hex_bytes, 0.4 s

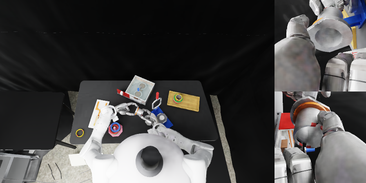R 22 1195 389, -95 -7 29, -20 -57 -80, 52, tips -46 -70 197, -43 -133 197, -18 -80 94, 2 -80 88, 23 -81 82. L -31 1184 409, 91 18 -37, 27 41 87, 85, tips -52 54 197, -52 154 196, -17 77 97, 3 78 91, 24 78 85. Camera 1295, -1 90 45, 100 1 0

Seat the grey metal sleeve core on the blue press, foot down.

8008008008008008008B18008008008008008008008008008008008008008008007FD80778180080080012B800800800800800800800800800800800800800800800
